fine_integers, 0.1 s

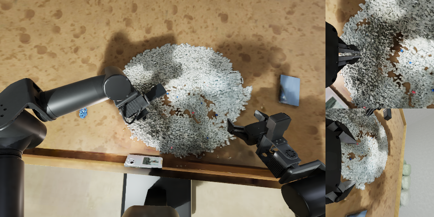R 356 -322 164, 76 25 -60, 30 -95 -2, 107. L 368 69 40, 1 -2 -100, -80 -61 0, 8. Camera 252 -27 762, 19 0 -98, 3 -100 1
35570,-32207,16433,-26499,-3874,-13194,10660,36751,6932,3952,28042,-13907,232,817

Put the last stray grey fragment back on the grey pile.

35567,-32194,16434,-26505,-3875,-13185,10660,39131,4473,3281,27771,-14374,464,0
